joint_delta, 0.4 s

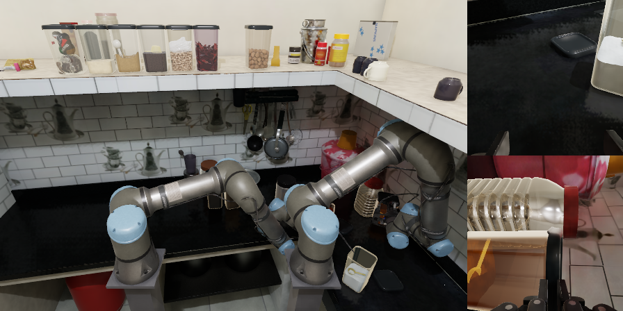R joints 9 -37 106 -56 33 79, 441 -847 189, 92 -38 -11, 10 -5 99, 12. L joints 23 -5 64 -198 -126 28, 306 -484 62, -33 -79 -51, -93 38 0, 87. Camera -644 -30 1058, 88 0 -47, 0 -100 0

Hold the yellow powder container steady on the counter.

R425510508435283522488 L500500500500500500501
